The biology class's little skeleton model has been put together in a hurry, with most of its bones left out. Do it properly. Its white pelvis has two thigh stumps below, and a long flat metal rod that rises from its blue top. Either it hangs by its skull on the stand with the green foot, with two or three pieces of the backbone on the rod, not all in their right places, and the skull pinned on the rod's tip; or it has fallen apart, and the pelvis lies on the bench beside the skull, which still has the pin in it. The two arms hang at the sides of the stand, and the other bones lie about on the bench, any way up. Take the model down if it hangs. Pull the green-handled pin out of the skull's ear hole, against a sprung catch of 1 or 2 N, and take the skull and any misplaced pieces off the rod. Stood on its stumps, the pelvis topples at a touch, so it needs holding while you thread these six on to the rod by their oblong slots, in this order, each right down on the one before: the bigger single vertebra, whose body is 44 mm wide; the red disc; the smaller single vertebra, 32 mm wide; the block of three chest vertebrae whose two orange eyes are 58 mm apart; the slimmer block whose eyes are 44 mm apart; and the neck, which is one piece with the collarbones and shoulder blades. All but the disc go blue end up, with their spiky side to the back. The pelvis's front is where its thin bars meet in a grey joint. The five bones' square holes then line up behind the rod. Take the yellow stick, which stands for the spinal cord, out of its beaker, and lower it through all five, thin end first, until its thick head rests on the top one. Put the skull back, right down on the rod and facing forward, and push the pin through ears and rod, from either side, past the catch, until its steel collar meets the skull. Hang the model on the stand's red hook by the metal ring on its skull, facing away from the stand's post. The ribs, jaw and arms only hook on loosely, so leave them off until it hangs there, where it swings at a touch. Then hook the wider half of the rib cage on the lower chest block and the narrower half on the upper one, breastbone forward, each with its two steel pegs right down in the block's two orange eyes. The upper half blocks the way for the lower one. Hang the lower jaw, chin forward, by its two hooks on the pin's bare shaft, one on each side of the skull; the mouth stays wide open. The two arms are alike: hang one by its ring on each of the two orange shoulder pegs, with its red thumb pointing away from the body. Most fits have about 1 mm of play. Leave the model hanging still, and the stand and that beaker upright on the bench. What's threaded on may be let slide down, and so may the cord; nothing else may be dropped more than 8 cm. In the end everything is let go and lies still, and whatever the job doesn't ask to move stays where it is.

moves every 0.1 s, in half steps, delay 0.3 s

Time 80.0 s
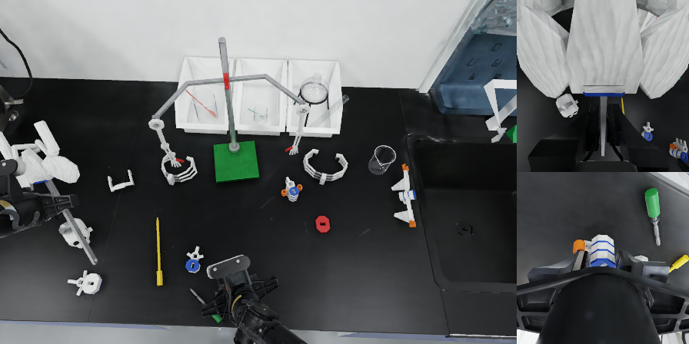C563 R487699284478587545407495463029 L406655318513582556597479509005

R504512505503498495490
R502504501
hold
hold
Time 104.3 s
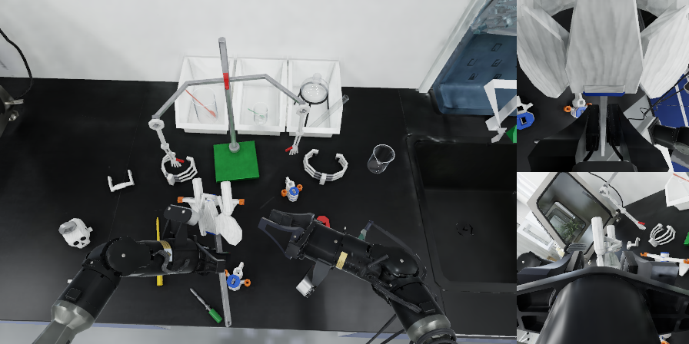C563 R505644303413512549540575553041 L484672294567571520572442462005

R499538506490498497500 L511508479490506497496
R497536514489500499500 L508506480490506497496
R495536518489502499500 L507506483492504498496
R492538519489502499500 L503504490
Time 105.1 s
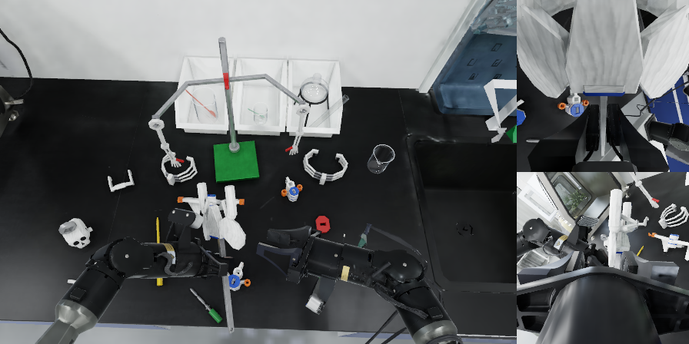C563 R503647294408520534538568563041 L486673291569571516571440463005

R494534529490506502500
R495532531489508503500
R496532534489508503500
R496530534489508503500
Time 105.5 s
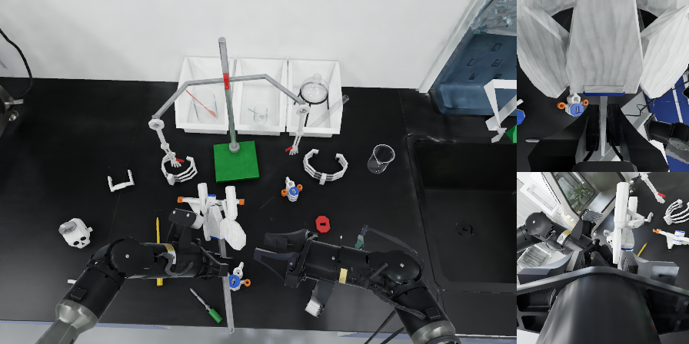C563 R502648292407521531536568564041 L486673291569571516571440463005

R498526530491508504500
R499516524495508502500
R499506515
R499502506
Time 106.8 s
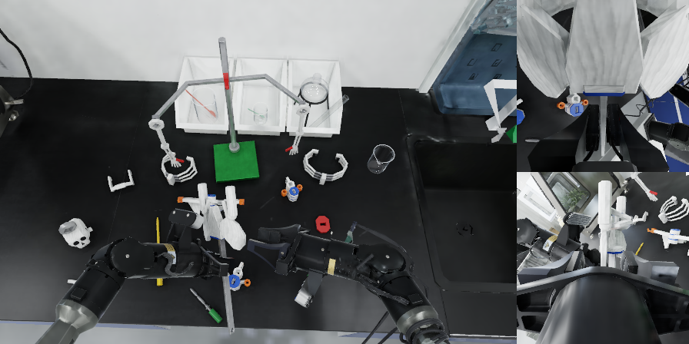C563 R498653297408521533537571559041 L486673291569571515571440463005

R483500507
R486498504
R486496504
R485496503
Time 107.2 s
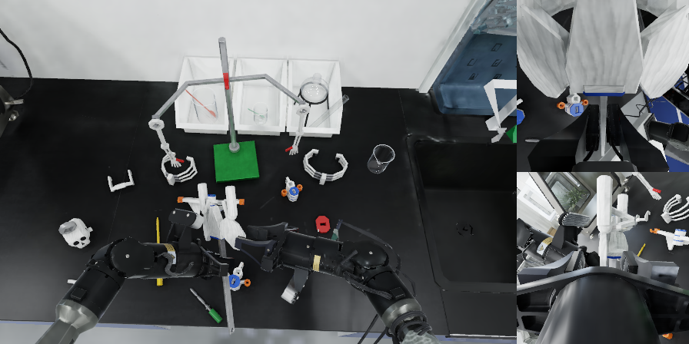C563 R493655299408521532537572559041 L486673291569571515571440463005

R487496502
R488496501
R488496501
R493496501
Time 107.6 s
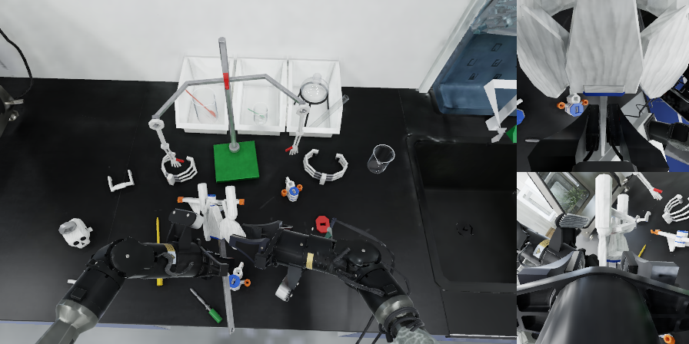C563 R491655300408521533537572559041 L486673291569571515571440463005

R496494498
R499492497502500501460
R499492497502500501460
R500492496502498501474
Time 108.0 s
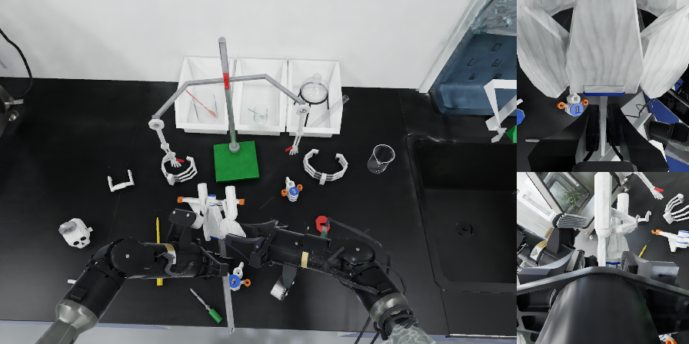C563 R489656300408521533537572559041 L486673291569571515571440463005

R502494496502500501493
R502494496502500501492
R502494496502498501492
R501494498
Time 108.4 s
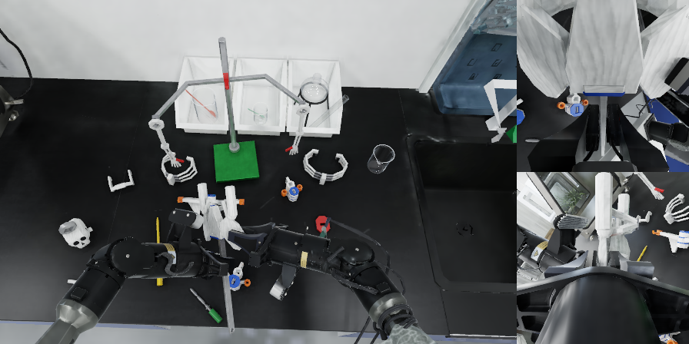C563 R489656300408520533537572558008 L486673291569571516571440463005

R501494498
R501496498
R501496498
R501496498
R501496498
hold
hold
L497502501500500500522
L497502501500500500522
L498502499500500500515
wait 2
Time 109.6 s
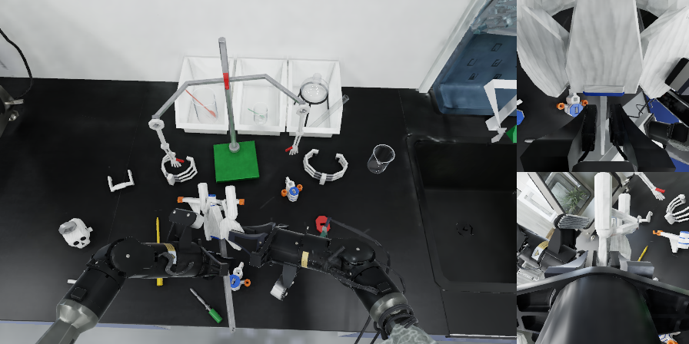C563 R489655300408520532536572559008 L486673291569571516571440463018

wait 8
L479478498
L456458493
L440468489503504511500
L435488486507510522500
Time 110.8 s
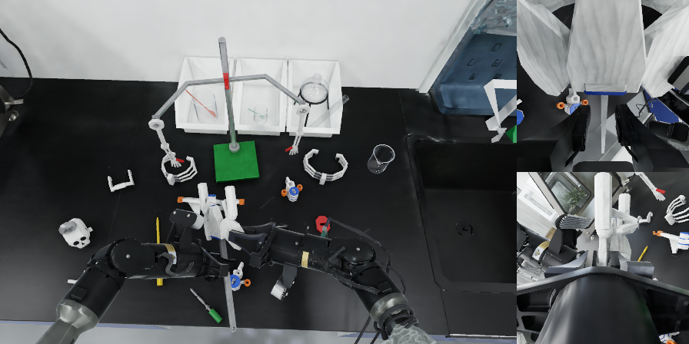C563 R489655300407520532536572560008 L486673291569571515570439463026

L438524485507518533510
L443548484506522539510
L444558486507526542510
L443564488506528544505
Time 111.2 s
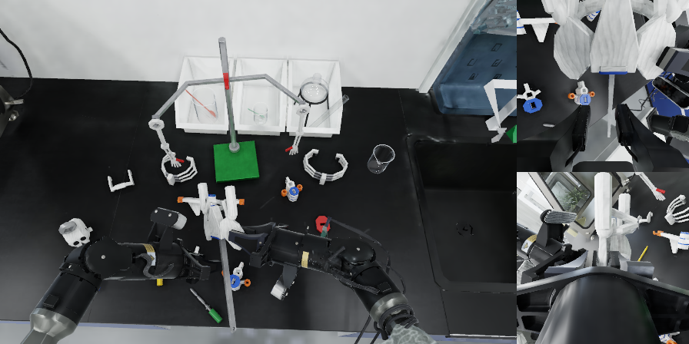C563 R489655300407520532536572559008 L477669289566574514572444460029

L441568487504528545507
L439572486503530547505
L438572485501530546507
L435570486498532546505
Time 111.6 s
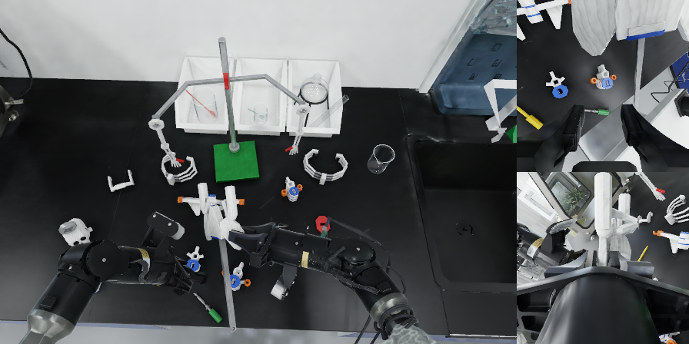C563 R489655300407520532536572559008 L468676287551586510576461448041

R500502500488504505492 L433564490498532546506
R498504499477508510492 L430562490498534546500
R499506497467510516492 L429558492498534546506
R499512497460510520492 L428554491497536548505
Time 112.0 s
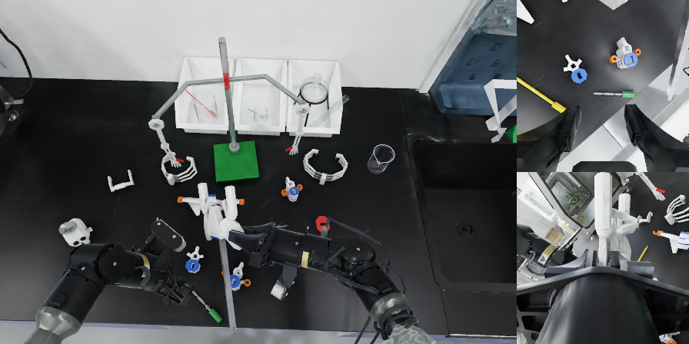C563 R489655300407520532536572559008 L459685285533594505573478435050

R497516496458510519492 L426550495497536548506
R498518495458510521492 L423546496497536548500
R498520495458510521492 L422540497495538547506
R499520493458510521492 L423536500494538549505
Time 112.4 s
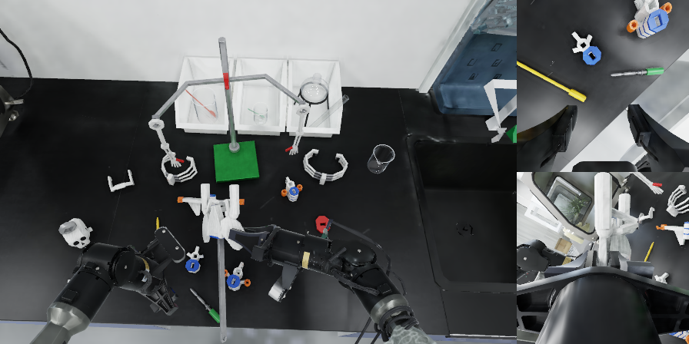C563 R489655300408517534532583545008 L450691283513599502564493423057

R497518492458510521492 L423532505494538549505
R497518492455510521492 L421528504494538549500
R499516493455510521492 L420524505492540550500
R501516494458510521492 L421520508492540550500
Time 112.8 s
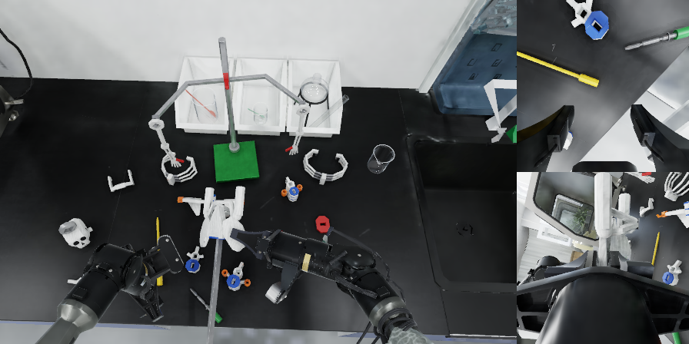C563 R490656300408515537525594525008 L441696283494600500549503413064

R501516494458508521492 L422516511492542550500
R501518494457508522492 L421512513491542552500
R501518494457508522492 L424508516491542552500
R499518493457508522492 L424504519491542552500
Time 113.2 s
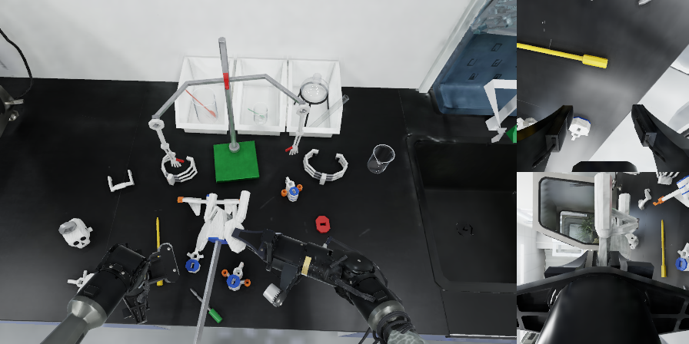C563 R490658300409513540515599502008 L432699283476597501530508405066

R500518491458508523492 L426502520489542551500
R500520491458508523492 L427500523489542551500
R502518492458508523492 L429500519486536547500
R502518492458508523492 L429502515487530545500
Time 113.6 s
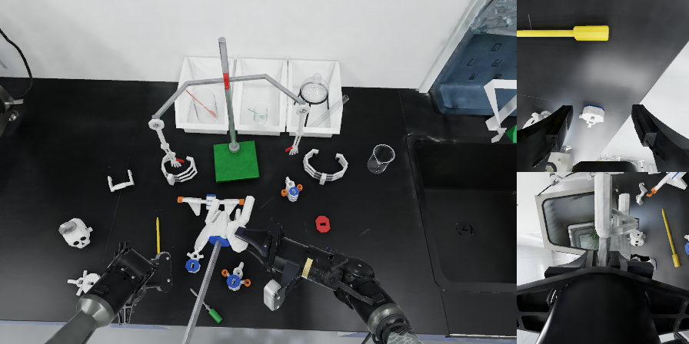C563 R491659300411511544502598480008 L423700285458591503510508401066

R503518490457508525492 L444498511490520536500
R503518490457506525492 L459496510495514527500
R503516490459506526492 L468492510498510521500
R503516490460506524492 L469492508496510520500
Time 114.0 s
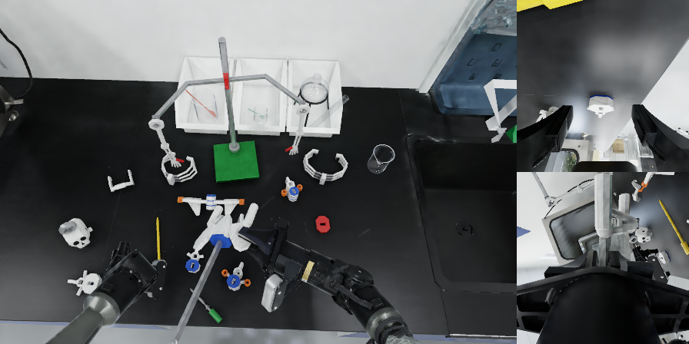C563 R492661301413510548489591461008 L416702286445584506494503400066

R504518488462506525492 L469492507496508520500
R504518488461506527492 L469492507496508520500
R504516488461506527492 L474492507497508519500
R504514488463506528492 L479490505499506515500
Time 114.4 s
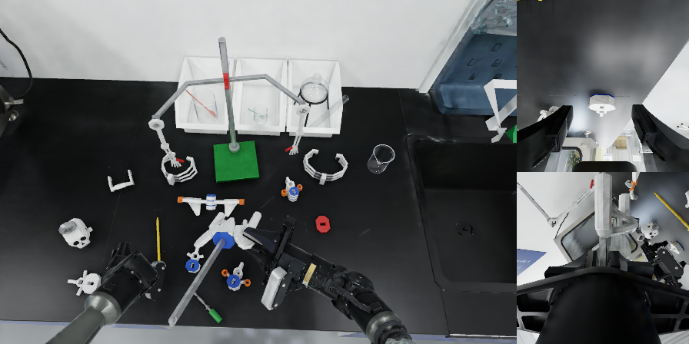C563 R494664301416510553474579444008 L415702286444583506492502400066

R504516488463506528492 L485492503502504510500
R507516488464506526492 L490494502502500505500
R505516487465506527492 L495496502
R505516487465506527492
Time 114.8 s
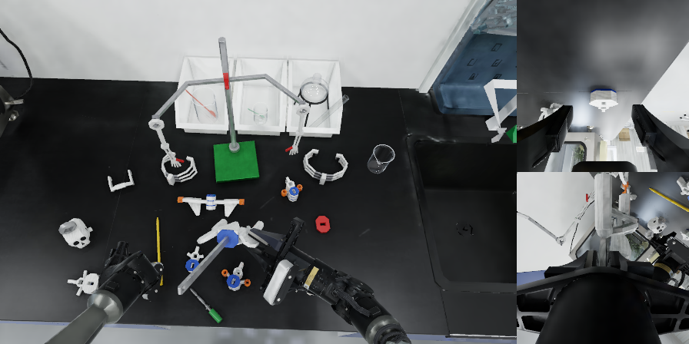C563 R496666302419510557460561432008 L413702287439579507489500401066

R505516487465506527492
R507516488465506529492
R507518486467506528492
R507518486467506528492
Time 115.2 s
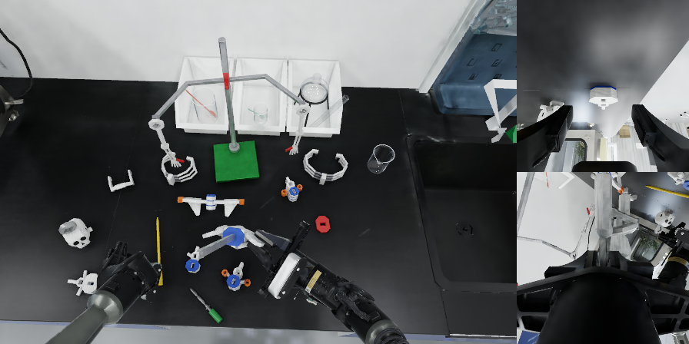C563 R499669302423511562446540426008 L412701287438578507488500401066

R506516485469506529492
R506516485469508529492
R507516483471508530492
R508516484472508528492
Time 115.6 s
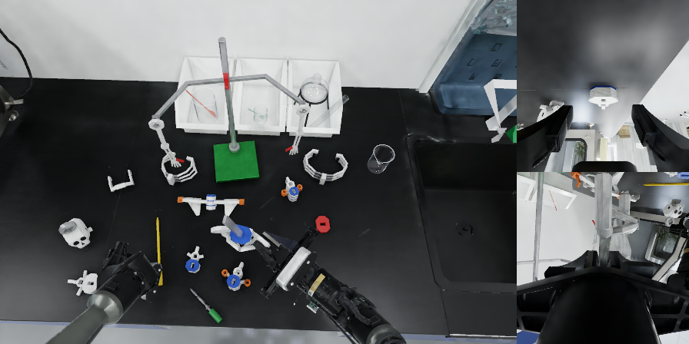C563 R502672302427513567435517426008 L412701287438578507488500401066

R508518484472506528492
R508516484473506529492
R508518484473508529492
R508518484474508527492
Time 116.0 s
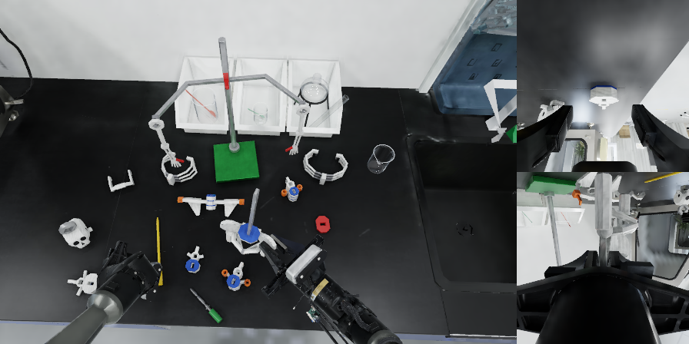C563 R506676302432516572427493432008 L412701287438578507488500401066

R509518482476508528492
R509518482476508528492
R509518482477508526492
R505514482482506525492
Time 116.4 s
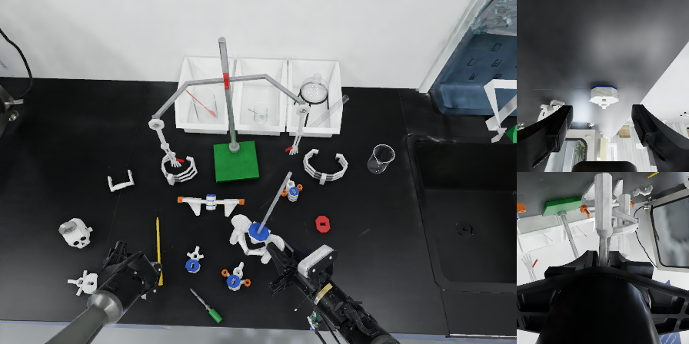C563 R510679302437519576423472443008 L412701287438578508488500401066

R498508483489500517492
R496506482493498514492
R493506483493498512492
R493506483494498511492
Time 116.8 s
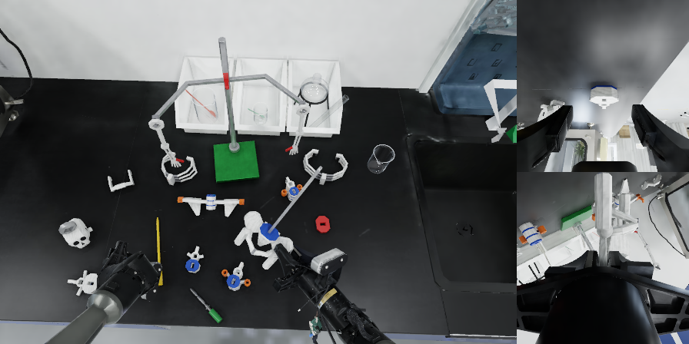C563 R514683302444522580423451459008 L412701287438578508488500401066

R493506483494498511492
R496508482494498511492
R493508483497496510492
R489504483502492505492
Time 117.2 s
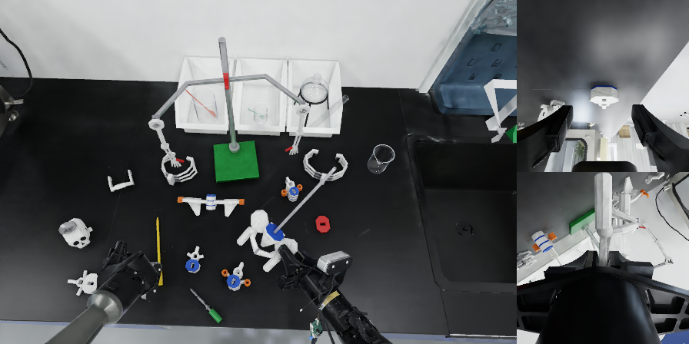C563 R517684301447524581425442468008 L412701287438578508488500401066

R483498484504490502492
R482496486507488499492
R481496485507488499492
R481496485508488497492
